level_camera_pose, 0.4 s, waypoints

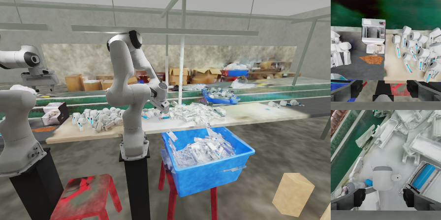R -65 480 1195, -17 88 44, 74 41 -54, 64. L -854 244 988, 2 100 2, 97 -2 23, 78. Camera 559, 0 37 93, 100 0 0
R484620549483588544574541446064 L286561497502600502597498523078

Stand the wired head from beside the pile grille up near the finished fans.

R480627552484588544573541445064
